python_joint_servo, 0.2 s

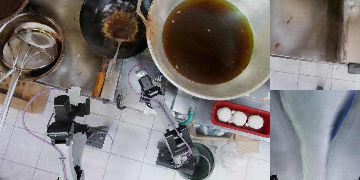R joints 41 112 80 -59 1 41, 272 -33 64, 0 -3 -100, -1 -100 3, 57. L joints 18 44 68 -79 6 9, 165 295 282, 58 7 -81, 12 -99 0, 89. Camera 140 18 1384, 12 3 -99, 26 -96 0
right.servo_j([0.711, 1.953, 1.393, -1.029, 0.022, 0.717])
right.gripper.move(0.057)
left.servo_j([0.313, 0.769, 1.184, -1.378, 0.105, 0.155])
left.gripper.move(0.089)

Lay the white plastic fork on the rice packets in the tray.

right.servo_j([0.700, 1.984, 1.320, -0.915, -0.004, 0.723])
right.gripper.move(0.056)
